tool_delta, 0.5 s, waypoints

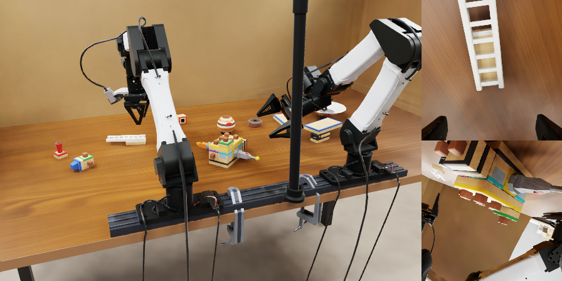R 165 401 1036, -90 42 -13, 29 34 -90, 95. L -235 424 1162, 2 100 0, 5 0 100, 66. Camera 517, 0 40 92, 100 1 0

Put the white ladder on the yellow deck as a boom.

R500500500500500500501 L517498513501500488499
